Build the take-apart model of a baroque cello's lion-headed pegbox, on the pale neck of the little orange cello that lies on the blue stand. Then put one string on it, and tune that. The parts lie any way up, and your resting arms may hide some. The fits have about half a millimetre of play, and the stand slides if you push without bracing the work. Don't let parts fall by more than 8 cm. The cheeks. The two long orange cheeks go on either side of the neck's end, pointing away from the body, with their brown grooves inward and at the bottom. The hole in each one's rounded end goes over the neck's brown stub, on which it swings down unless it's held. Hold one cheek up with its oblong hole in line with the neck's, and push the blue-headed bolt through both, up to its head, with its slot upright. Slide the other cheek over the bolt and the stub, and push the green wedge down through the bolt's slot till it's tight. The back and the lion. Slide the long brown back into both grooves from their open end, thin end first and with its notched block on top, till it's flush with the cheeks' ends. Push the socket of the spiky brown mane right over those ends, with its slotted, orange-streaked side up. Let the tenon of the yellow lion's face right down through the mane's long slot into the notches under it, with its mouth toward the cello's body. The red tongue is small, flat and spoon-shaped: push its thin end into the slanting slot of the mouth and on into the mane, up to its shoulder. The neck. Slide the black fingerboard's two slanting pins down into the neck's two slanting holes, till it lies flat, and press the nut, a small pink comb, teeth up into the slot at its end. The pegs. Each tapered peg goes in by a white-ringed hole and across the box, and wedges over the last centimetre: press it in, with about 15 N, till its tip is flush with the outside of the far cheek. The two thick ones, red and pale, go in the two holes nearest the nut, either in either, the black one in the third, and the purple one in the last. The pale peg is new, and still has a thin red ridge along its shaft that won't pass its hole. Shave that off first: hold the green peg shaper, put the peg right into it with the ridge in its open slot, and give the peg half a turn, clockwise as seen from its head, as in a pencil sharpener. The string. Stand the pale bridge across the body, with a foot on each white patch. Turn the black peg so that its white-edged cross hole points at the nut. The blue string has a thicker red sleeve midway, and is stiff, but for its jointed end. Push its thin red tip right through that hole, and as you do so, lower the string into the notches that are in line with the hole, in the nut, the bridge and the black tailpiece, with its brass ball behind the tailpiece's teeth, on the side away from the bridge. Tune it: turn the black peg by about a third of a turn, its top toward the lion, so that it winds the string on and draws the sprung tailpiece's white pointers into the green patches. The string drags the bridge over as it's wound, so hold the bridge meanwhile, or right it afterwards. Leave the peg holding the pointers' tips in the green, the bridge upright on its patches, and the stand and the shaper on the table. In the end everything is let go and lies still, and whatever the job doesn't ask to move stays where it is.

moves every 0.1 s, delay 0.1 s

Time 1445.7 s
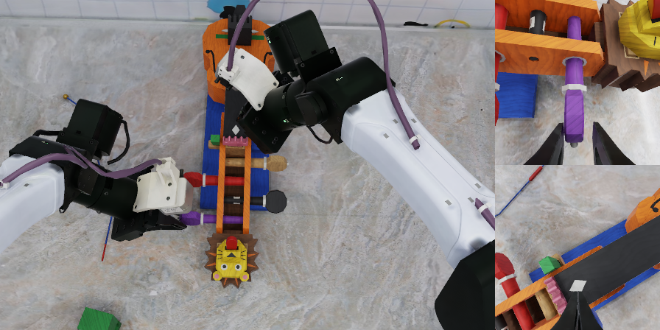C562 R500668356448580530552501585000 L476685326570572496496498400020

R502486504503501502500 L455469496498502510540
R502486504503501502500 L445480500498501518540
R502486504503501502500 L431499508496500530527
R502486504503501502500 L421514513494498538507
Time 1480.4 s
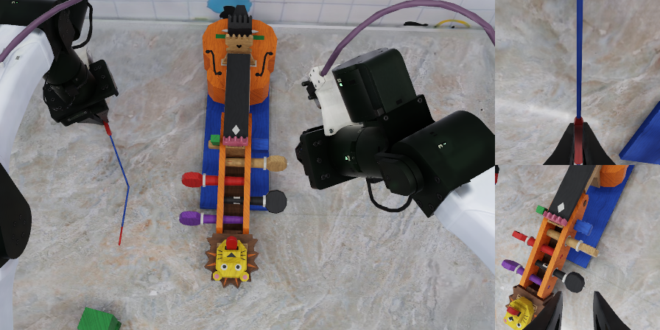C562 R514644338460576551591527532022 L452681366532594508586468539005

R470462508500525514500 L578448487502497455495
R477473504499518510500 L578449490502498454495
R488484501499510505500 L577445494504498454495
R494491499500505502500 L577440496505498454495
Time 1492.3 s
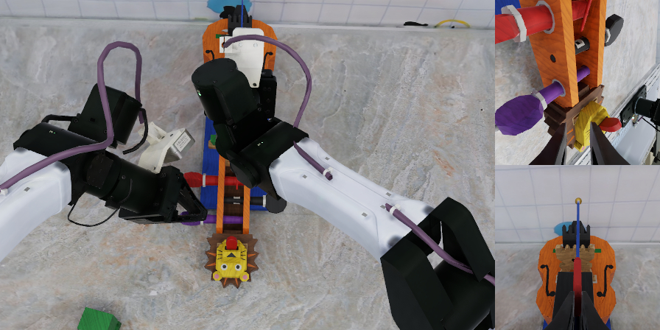C562 R499665382500536593600501499005 L487677323572569495566429477016

R500511497496500499495
R502511497496501499495
R502511497496501499495
R502511498496501499495
R502511498496501499495
R502511498496501499495
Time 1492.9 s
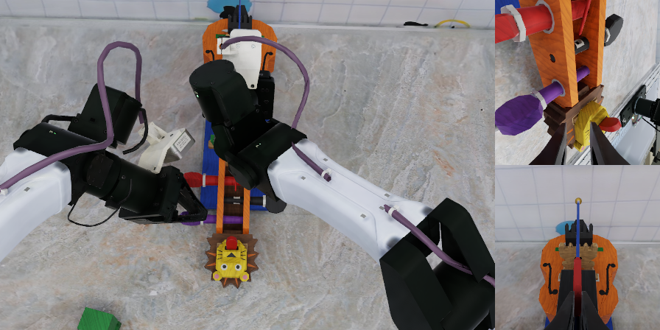C562 R499666381500537593600501499005 L487677323572569495566429477016

R501509498497501499495
R501506499
hold
hold
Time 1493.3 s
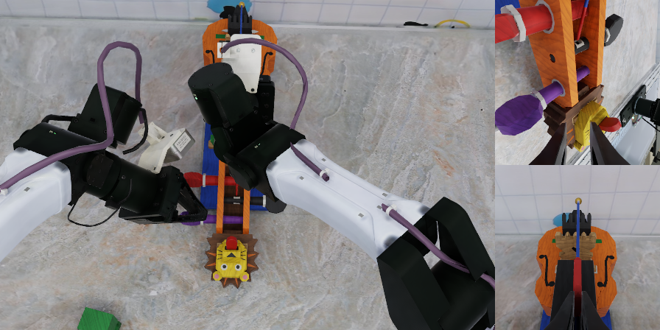C562 R500669381501540592600500499005 L487677323572569495566429477016

R500498500
R500497500
R500497500
R500498500
R500498501
R500497501
R499498500
R499498500
R500498500
R500498501
R500498501
R500498501
R500498501
R500498501
R500498501
R500499500
hold
R500500500
R500500499500500500495
R500501498499500500495
R500503498
R499504497
R499504497498500499495
R499504497
R499504497
R500504497
R500504498
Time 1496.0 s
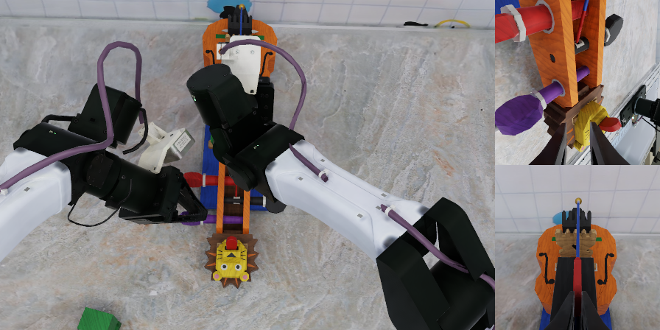C562 R499669380502540591600499498005 L487677323572569495566429477016

R500503498
R500503498
hold
hold
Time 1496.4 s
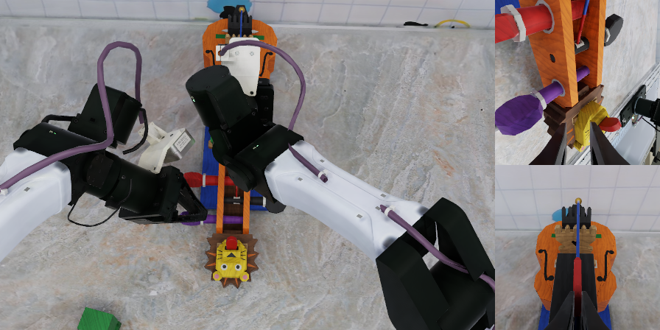C562 R499670380502541591600499498005 L487677323572569495566429477016

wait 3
R502503501499500501495
R504506502497500502495
R504506503496500502495
R504506503496500503495
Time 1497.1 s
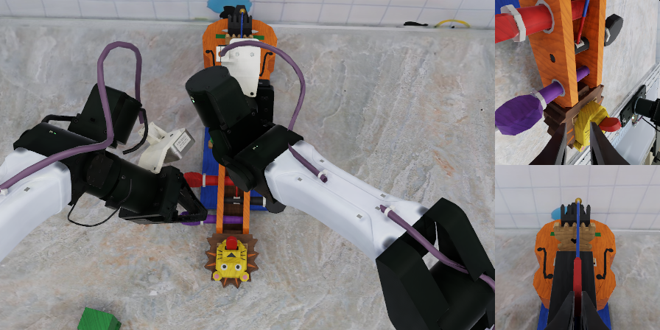C562 R500671380503543590600499498005 L487677323572569495566429477016

R499504501497499502495
R496503500498498502496
R496503499499498503496
R498504500
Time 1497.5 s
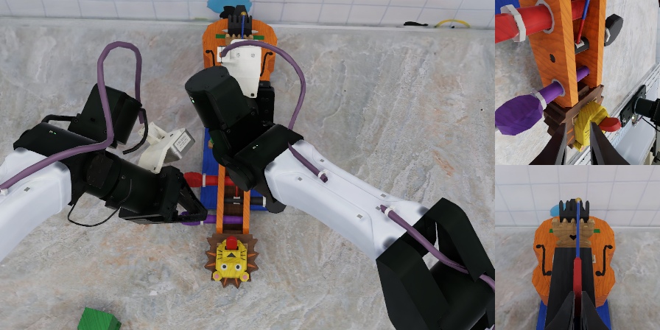C562 R500671379503543590600499497005 L487677323572569495566429477016

R499504500
R499505499
R499506498
R500508497500499502496
R500508497
R500507497
R500506497
R500506497
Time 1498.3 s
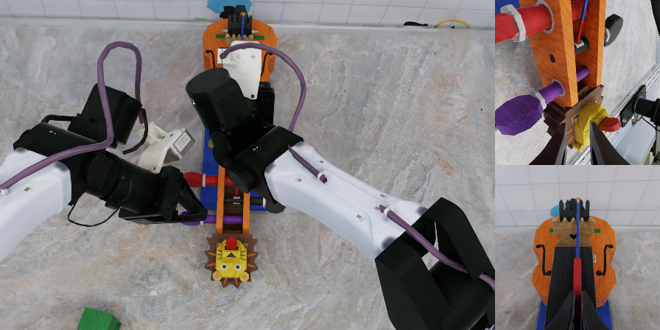C562 R500672379502543590600500498005 L487677323572569495566429477016

R500506497
R500506497
R500505497
R500503498
R500502498
